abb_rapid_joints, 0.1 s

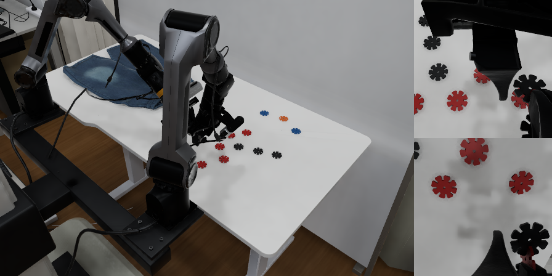R joints 18 102 -44 24 34 85, 243 -164 100, -5 23 -97, -100 -9 3, 48. L joints -50 124 -65 77 -25 -49, 241 -135 111, 5 -74 -67, -100 -8 1, 1. Camera -344 -717 794, 56 51 -66, 67 -74 0
T_ROB_R: MoveAbsJ [18.3,102.3,-44.3,23.9,34.4,85.2], vmax, fine, tool0;
T_ROB_R: g_MoveTo 48.2;
T_ROB_L: MoveAbsJ [-50.3,123.6,-65.3,76.9,-24.5,-48.6], vmax, fine, tool0;
T_ROB_L: g_MoveTo 1.3;

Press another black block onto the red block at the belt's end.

T_ROB_R: MoveAbsJ [12.9,99.6,-44.4,21.9,38.2,81.4], vmax, fine, tool0;
T_ROB_R: g_MoveTo 49.9;
T_ROB_L: MoveAbsJ [-47.5,123.5,-63.5,76.1,-27.7,-52.4], vmax, fine, tool0;
T_ROB_L: g_MoveTo 0.0;
